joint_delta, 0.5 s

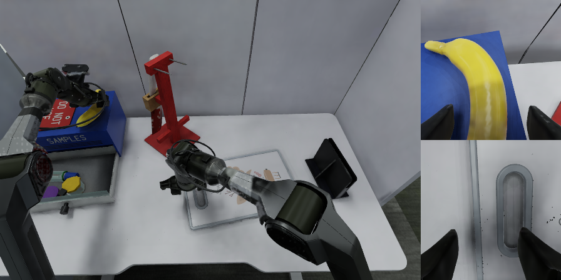R joints 54 130 -105 -8 64 44, 311 65 68, 16 3 -99, 20 -98 0, 48. L joints 13 125 -119 -13 53 20, 570 379 185, 58 -5 -81, -7 -100 1, 62. Camera -11 -10 699, 63 2 -78, 1 -100 -2

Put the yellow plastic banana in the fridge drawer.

R500500500500500500501 L496511501514488492495
